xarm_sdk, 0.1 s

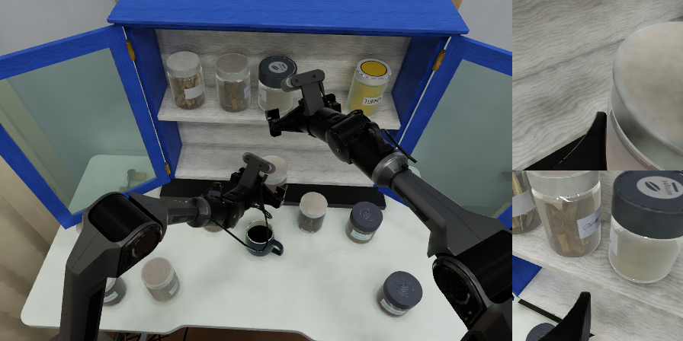R 481 -52 458, 80 36 -47, 41 -91 0, 99. L 453 -15 238, 75 -48 -46, -54 -84 1, 79. Camera -90 4 965, 62 2 -79, 4 -100 0
right.set_servo_cartesian([480.8, -52.4, 457.9, -179.7, -61.9, 23.9])
right.set_gripper_position(846)
left.set_servo_cartesian([452.7, -15.1, 237.6, 179.1, -62.6, -31.8])
left.set_gripper_position(677)

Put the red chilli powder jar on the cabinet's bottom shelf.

right.set_servo_cartesian([480.7, -52.2, 458.1, -179.8, -61.8, 24.0])
right.set_gripper_position(848)
left.set_servo_cartesian([493.7, -10.6, 236.4, 179.7, -61.9, -30.7])
left.set_gripper_position(574)
